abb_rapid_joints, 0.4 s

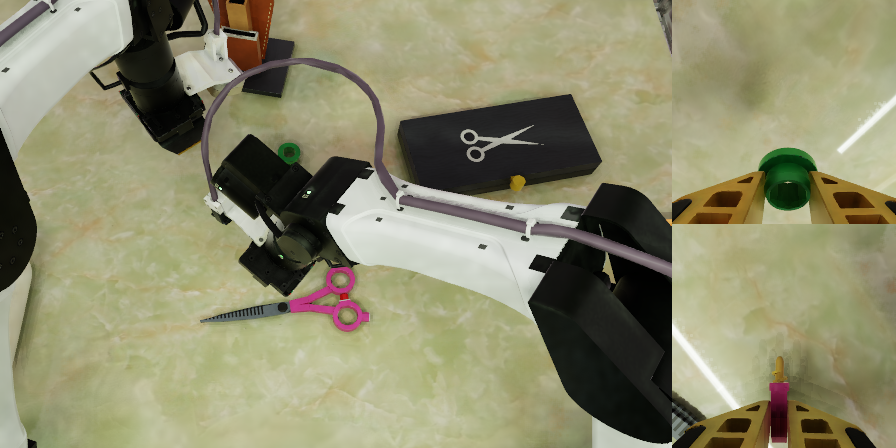R joints 53 115 79 -36 1 0, 269 46 35, 20 25 -95, 79 -61 1, 7. L joints -19 127 110 -70 0 36, 422 174 75, 4 -1 -100, -80 -60 -3, 22. Camera 2 3 707, 42 -4 -91, -2 -100 4
T_ROB_R: MoveAbsJ [53.3,115.0,79.4,-35.7,0.6,0.0], vmax, fine, tool0;
T_ROB_R: g_MoveTo 7.3;
T_ROB_L: MoveAbsJ [-18.6,126.8,110.0,-70.0,-0.1,36.0], vmax, fine, tool0;
T_ROB_L: g_MoveTo 21.7;

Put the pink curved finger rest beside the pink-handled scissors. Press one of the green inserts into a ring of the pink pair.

T_ROB_R: MoveAbsJ [53.2,116.0,76.4,-30.5,0.7,0.0], vmax, fine, tool0;
T_ROB_R: g_MoveTo 0.0;
T_ROB_L: g_MoveTo 0.0;
